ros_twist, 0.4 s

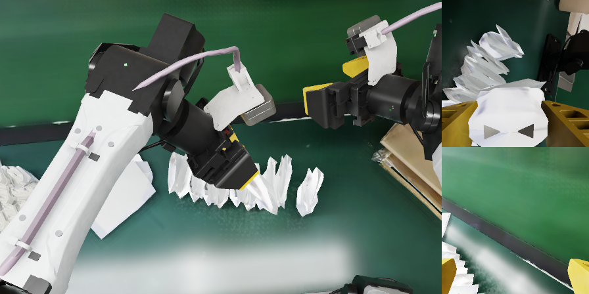R 336 -180 194, 57 57 -59, 51 -81 -29, 86. L 224 -36 199, -26 -65 -72, -81 -27 53, 48. Camera 59 9 804, 30 -3 -95, -9 -100 0

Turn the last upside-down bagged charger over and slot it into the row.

right_twist: {linear: {x: -0.079, y: 0.125, z: 0.029}, angular: {x: 0.99, y: 0.36, z: -0.31}}
right_gripper: {position: 0.091}
left_twist: {linear: {x: 0.017, y: 0.113, z: 0.017}, angular: {x: -0.38, y: 0.77, z: 0.77}}
left_gripper: {position: 0.043}
